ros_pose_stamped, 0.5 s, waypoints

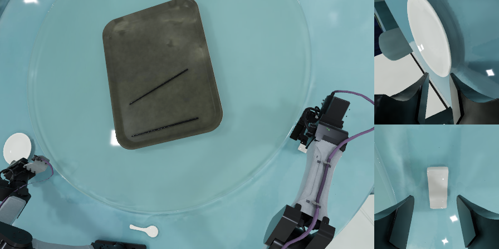R 416 -411 4, 22 -11 -97, -46 -89 0, 62. L 299 700 10, 69 47 -55, -46 -30 -83, 30. Camera 304 -209 909, 17 22 -96, 4 -98 -21
right_pose: {position: {x: 0.4160, y: -0.4109, z: 0.0037}, orientation: {x: 0.964, y: -0.237, z: 0.119, w: 0.030}}
right_gripper: {position: 0.0624}
left_pose: {position: {x: 0.2992, y: 0.7000, z: 0.0102}, orientation: {x: -0.777, y: 0.416, z: -0.219, w: 0.418}}
left_gripper: {position: 0.0297}

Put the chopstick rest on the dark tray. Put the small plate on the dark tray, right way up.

right_pose: {position: {x: 0.4172, y: -0.4163, z: -0.0247}, orientation: {x: 0.964, y: -0.238, z: 0.115, w: 0.031}}
left_pose: {position: {x: 0.2961, y: 0.6909, z: -0.0149}, orientation: {x: -0.783, y: 0.415, z: -0.220, w: 0.407}}
left_gripper: {position: 0.0302}
